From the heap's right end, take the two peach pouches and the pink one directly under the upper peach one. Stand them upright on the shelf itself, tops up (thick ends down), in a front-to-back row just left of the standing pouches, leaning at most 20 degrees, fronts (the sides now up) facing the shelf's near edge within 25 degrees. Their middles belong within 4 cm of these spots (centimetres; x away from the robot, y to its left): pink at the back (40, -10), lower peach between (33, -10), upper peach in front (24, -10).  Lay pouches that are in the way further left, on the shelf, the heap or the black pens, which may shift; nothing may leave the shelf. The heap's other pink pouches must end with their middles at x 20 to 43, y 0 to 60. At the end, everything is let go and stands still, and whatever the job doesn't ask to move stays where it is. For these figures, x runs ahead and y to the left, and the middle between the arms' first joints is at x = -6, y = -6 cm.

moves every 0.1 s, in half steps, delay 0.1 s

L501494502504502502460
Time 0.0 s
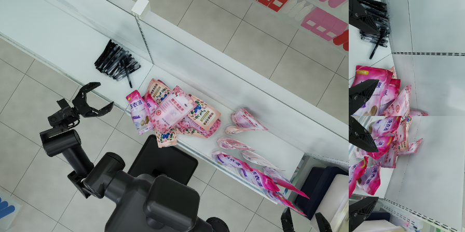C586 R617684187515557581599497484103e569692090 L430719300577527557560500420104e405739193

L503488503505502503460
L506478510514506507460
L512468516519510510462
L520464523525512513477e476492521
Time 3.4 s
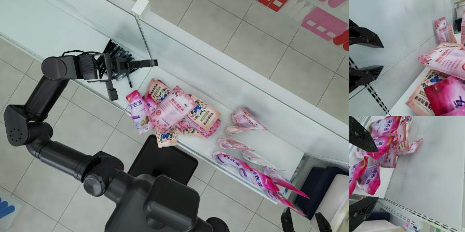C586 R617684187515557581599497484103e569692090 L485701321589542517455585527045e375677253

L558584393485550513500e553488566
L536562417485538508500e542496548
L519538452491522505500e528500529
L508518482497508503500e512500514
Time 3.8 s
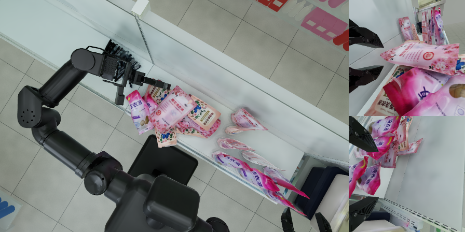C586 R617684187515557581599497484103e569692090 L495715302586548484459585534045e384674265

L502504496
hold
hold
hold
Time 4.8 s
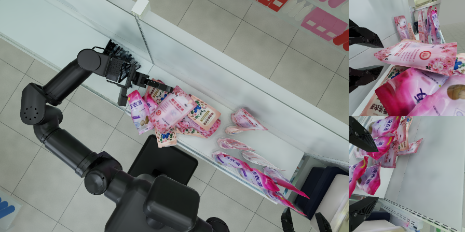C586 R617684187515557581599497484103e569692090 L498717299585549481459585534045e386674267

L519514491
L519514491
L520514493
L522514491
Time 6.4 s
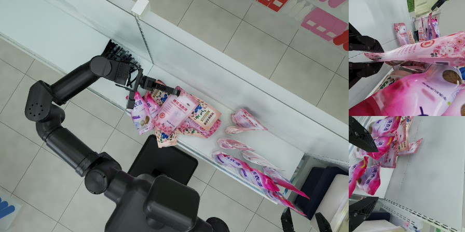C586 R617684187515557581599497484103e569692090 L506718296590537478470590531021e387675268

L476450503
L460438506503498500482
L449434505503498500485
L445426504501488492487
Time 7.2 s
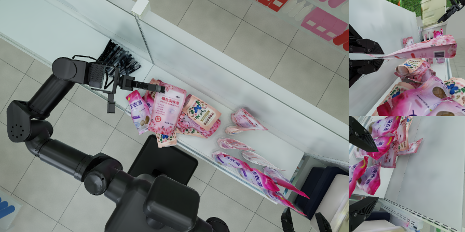C586 R617684187515557581599497484103e569692090 L489697295595530491473593526012e374677251

L432432496497468479490
L431434497497468479490
L432436496499470477490
L431438494499470477490
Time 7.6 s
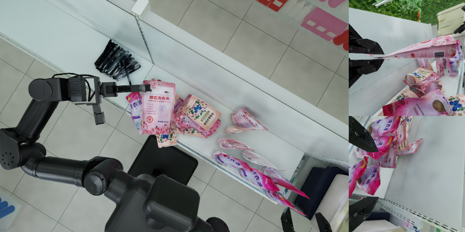C586 R617684187515557581599497484103e569692090 L476685295598517511481596520012e365681229

L429436496499470477490
L441446496500474482490
L451458495498478486490
L473474497501488492490
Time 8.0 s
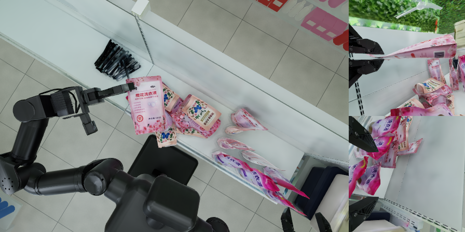C586 R617684187515557581599497484103e569692090 L464675294595505530490598516012e364685211

L489488499
L499492498
L500490497
L502490499
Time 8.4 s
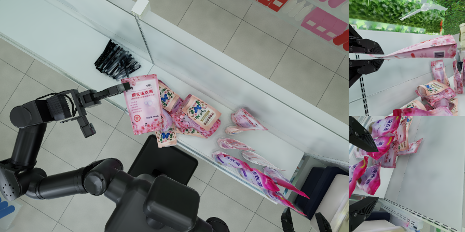C586 R617684187515557581599497484103e569692090 L461674294594503533491598515012e364685206

L502490499
L500492500
L502496499
hold
hold
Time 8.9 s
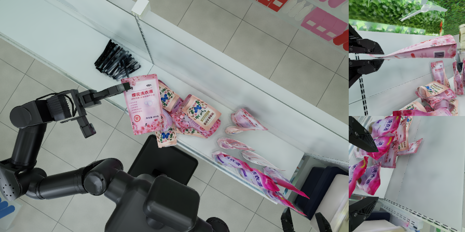C586 R617684187515557581599497484103e569692090 L461673294594502533492598516012e364686206

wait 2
L486510518496494498490e500500494
L452542561492476497490e503502476
L398594608488450495490e507506451
L343644625485430495490e513508427
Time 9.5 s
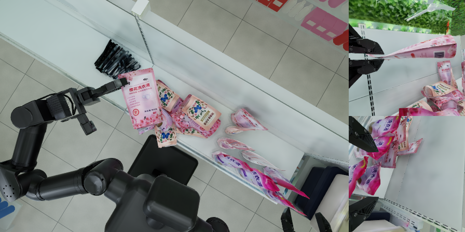C586 R617684187515557581599497484103e569692090 L455677302590501544493599513012e365686203

L298678603486422499490e520506413
L274694558490422506490e527504410
L279688506495428512490e531500411
L311662464498442515490e532498421
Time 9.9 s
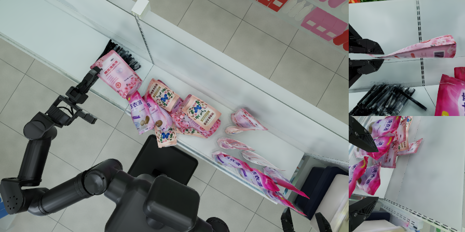C586 R617684187515557581599497484103e569692090 L414710321554504584488599503011e369687188

L360624444499460517490e528496438
L418576455498476513490e519496462
L469534477497490505490e508496482
L499508493
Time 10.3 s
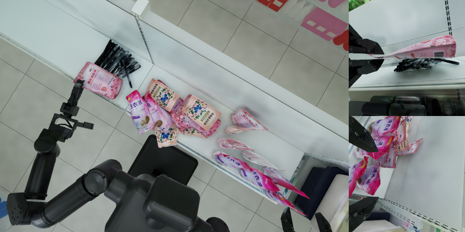C586 R617684187515557581599497484103e569692090 L389731313530508595478598499011e374687177

L506502498
L506504498
L503504497
L503504497
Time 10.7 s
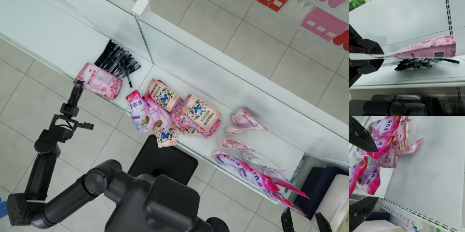C586 R617684187515557581599497484103e569692090 L389731313529508595478597498011e374687176

hold
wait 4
L503510503
L505522506
L505526509
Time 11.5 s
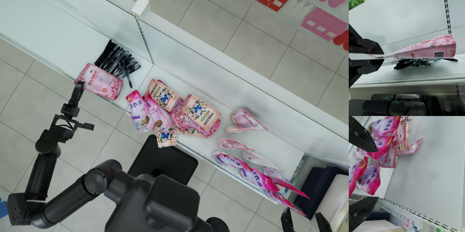C586 R617684187515557581599497484103e569692090 L389733313530509595477597498011e374687177

L506526510
L505528509
L505528509499502498490
L504518507483502505517
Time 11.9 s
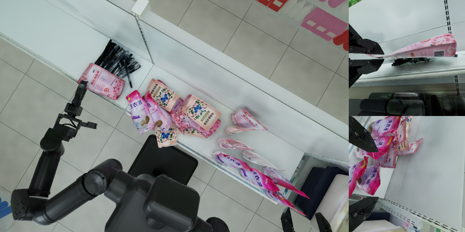C586 R617684187515557581599497484103e569692090 L391737314530507595478598499011e373689179

L505504506467500511517
L511492506462502515530
L511490509462502515522
L508498506462502515517
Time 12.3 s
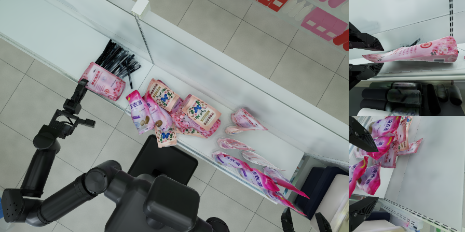C586 R617684187515557581599497484103e569692090 L391738316529530591473594478034e371682181

L504506502462502515508
L502512499462502515500
L500512497462502515500
L499512496462502515500
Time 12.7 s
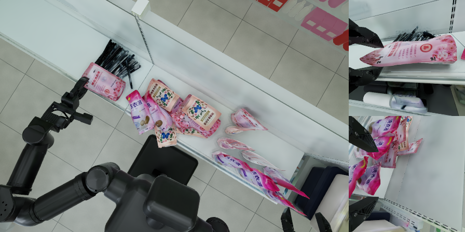C586 R617684187515557581599497484103e569692090 L392740316525556579465582454046e368672187

L499512496462502515500
L496514495462502515500
L493514492462502515500
L491508487478502509500
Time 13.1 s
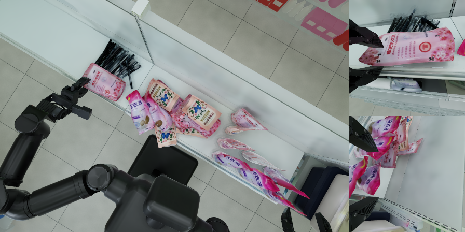C586 R617684187515557581599497484103e569692090 L392742314520577561458563434046e366665195

L490502482495502504500
L486504475
L486504472
L491494478
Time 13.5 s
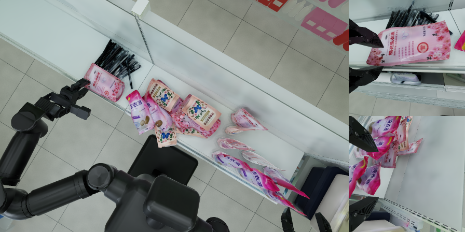C586 R617684187515557581599497484103e569692090 L391742311519580557456559432046e366662196

L494484484
L511460488
L523442490
L543430494491494502540
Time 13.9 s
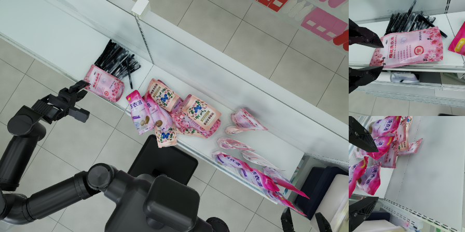C586 R617684187515557581599497484103e569692090 L393737308519580556456558431046e367660193

L557426495486488502540
L572426497480488502540
L575430500474486501530
L582430505473484500518
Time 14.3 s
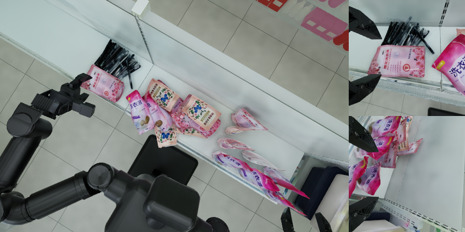C586 R617684187515557581599497484103e569692090 L404722307514587547465549420089e367656197

L586432507473484500510
L590436508473486500500
L591438510473486500500
L577448509479488500500
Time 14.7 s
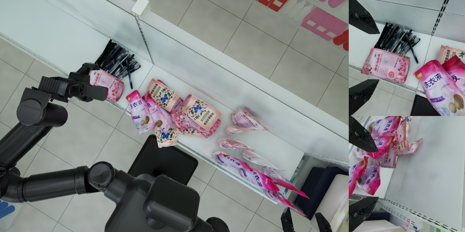C586 R617684187515557581599497484103e569692090 L420708308509595531478532408103e367653217

L568460507483492499500
L537482502489496499500
L514498501
hold
